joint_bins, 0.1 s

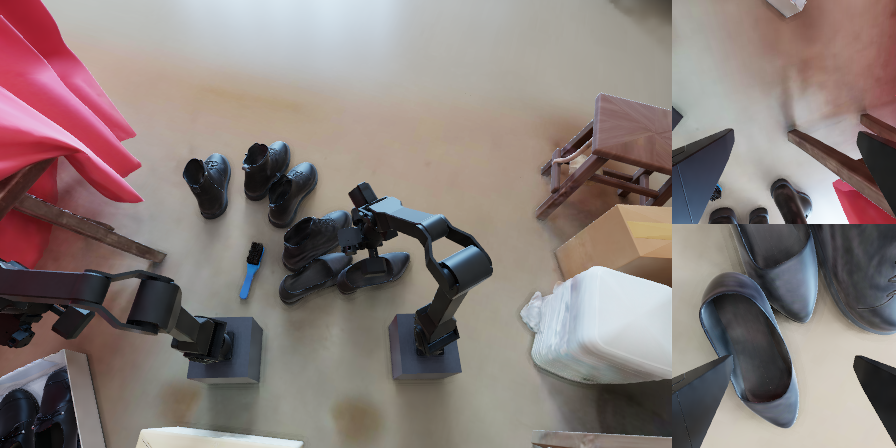R joints 26 97 48 -33 -6 -71, 252 -106 147, 7 16 -98, 99 12 9, 86. L joints 83 85 78 -71 10 -67, 68 539 326, 20 17 -97, 50 83 25, 86. Camera -154 -18 1085, 46 -2 -89, -2 -100 1

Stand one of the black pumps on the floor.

132 132 124 130 127 117 255 128 128 128 128 128 128 255
